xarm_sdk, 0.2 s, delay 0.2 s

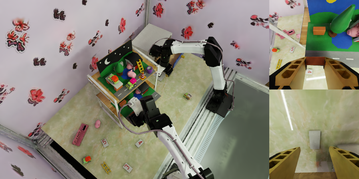R 392 -242 65, 0 0 -100, 100 1 0, 69. L 328 170 201, 66 -6 -75, -14 -99 -5, 38. Camera 119 448 1024, 31 -42 -86, -81 -59 0
right.set_servo_cartesian([392.2, -242.3, 65.3, 179.9, -0.2, 90.3])
right.set_gripper_position(631)
left.set_servo_cartesian([328.5, 170.3, 201.3, -176.3, -41.0, -10.6])
left.set_gripper_position(348)

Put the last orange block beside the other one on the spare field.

right.set_servo_cartesian([392.2, -242.3, 65.3, 180.0, -0.1, 90.3])
right.set_gripper_position(641)
left.set_servo_cartesian([337.3, 160.4, 206.5, -180.1, -45.0, -9.7])
left.set_gripper_position(249)
